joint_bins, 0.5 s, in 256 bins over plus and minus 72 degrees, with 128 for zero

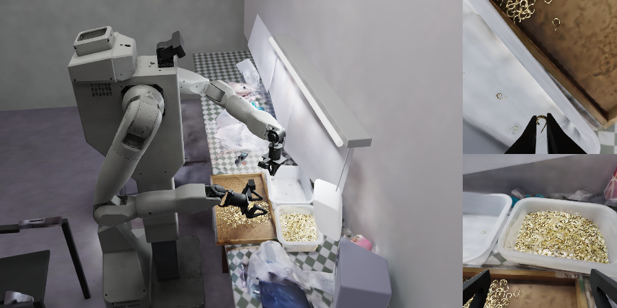R joints 30 -4 -3 125 -4 -27 0, 449 -251 147, 93 0 -37, 1 -100 1, 89. L joints 58 29 -80 -88 -22 10 81, 553 7 111, -5 -7 -100, -68 73 -2, 9. Camera 145 -1530 1305, 11 82 -56, 99 -13 0

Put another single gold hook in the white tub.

128 128 128 128 128 128 128 253 127 115 126 160 126 111 117 0
